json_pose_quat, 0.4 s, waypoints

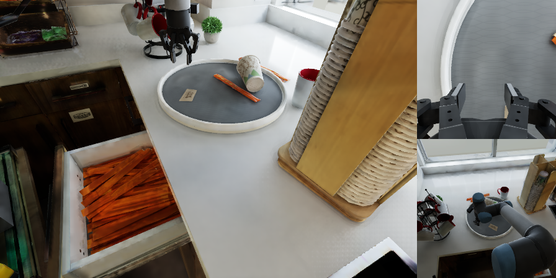R 672 102 103, 0 0 -100, 60 -80 0, 46. Camera 284 -514 405, 47 55 -69, 77 -63 2
{"arm": {"position": [0.672, 0.102, 0.103], "rotation": [0.001, -0.949, -0.317, -0.001], "gripper": 0.046}}

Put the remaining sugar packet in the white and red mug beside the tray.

{"arm": {"position": [0.649, 0.012, 0.097], "rotation": [0.001, -0.947, -0.321, -0.001]}}
